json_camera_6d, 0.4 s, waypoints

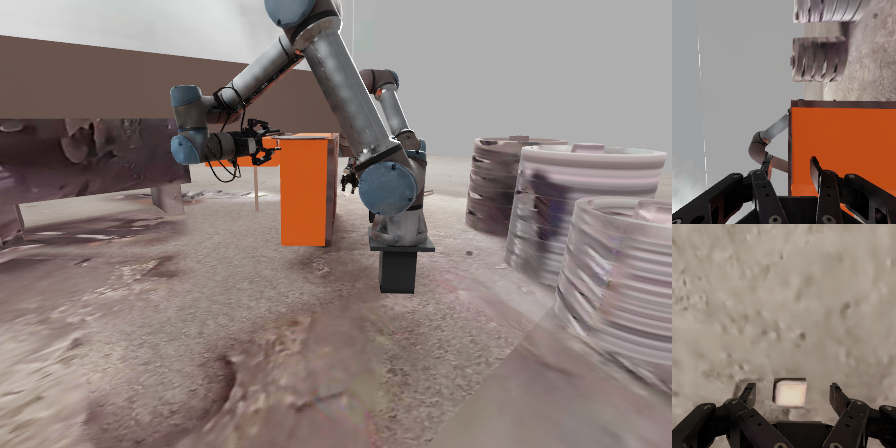R 71 -194 2051, -21 97 14, 58 24 -78, 88. L -194 -272 1070, 67 -27 69, 3 94 33, 50. Camera 453, 0 -95 -30
{"right": {"position": [0.071, -0.194, 2.051], "rotation": [0.786, 0.082, 0.613, 0.582, 0.239, -0.778], "gripper": 0.088}, "left": {"position": [-0.194, -0.272, 1.070], "rotation": [0.741, 0.204, -0.640, 0.029, 0.942, 0.334], "gripper": 0.050}}

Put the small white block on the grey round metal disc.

{"right": {"position": [0.069, -0.191, 2.051], "rotation": [0.787, 0.082, 0.612, 0.580, 0.241, -0.778], "gripper": 0.088}, "left": {"position": [-0.194, -0.272, 1.070], "rotation": [0.741, 0.205, -0.639, 0.027, 0.943, 0.333], "gripper": 0.050}}
